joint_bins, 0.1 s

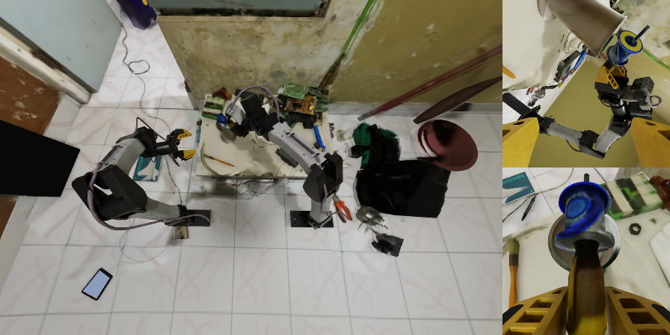R joints 37 121 107 -32 -16 -16, 425 73 352, 35 62 -70, 87 -50 -1, 26. L joints 21 101 66 -61 75 -28, 334 270 354, 33 -91 -26, 61 0 79, 74. Camera 64 -6 943, 26 0 -97, 1 -100 0

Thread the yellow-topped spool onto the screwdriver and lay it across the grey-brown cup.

128 128 128 128 128 128 0 128 127 127 129 128 129 203
